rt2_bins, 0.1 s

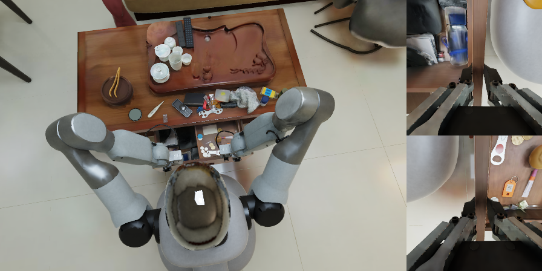R 236 -202 230, 0 -1 -100, 100 -1 0, 17. L 236 145 230, -1 -1 -100, -100 1 1, 17. Camera 71 -14 1398, 25 -4 -97, -14 -99 0

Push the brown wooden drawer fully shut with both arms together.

0 131 128 128 128 128 128 232 132 128 128 128 128 128 234
